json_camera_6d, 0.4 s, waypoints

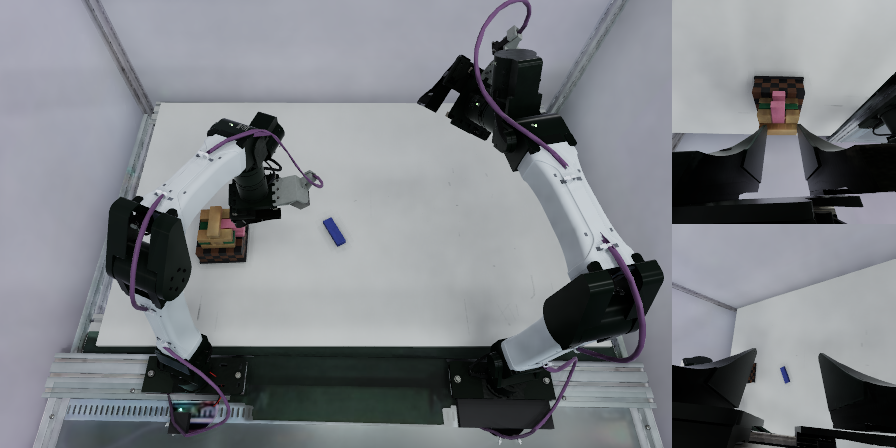R 204 -223 830, -27 -52 81, 85 27 45, 92. L -199 -20 935, -2 47 88, 10 88 -47, 47. Camera 945, -1 -49 -87
{"right": {"position": [0.204, -0.223, 0.830], "rotation": [0.454, -0.812, -0.367, 0.850, 0.271, 0.453], "gripper": 0.092}, "left": {"position": [-0.199, -0.020, 0.935], "rotation": [0.994, -0.082, 0.065, 0.103, 0.879, -0.465], "gripper": 0.047}}

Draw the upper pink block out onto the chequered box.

{"right": {"position": [0.204, -0.223, 0.829], "rotation": [0.454, -0.811, -0.368, 0.849, 0.271, 0.453], "gripper": 0.092}, "left": {"position": [-0.194, -0.022, 0.944], "rotation": [0.999, -0.039, 0.032, 0.049, 0.873, -0.485], "gripper": 0.048}}
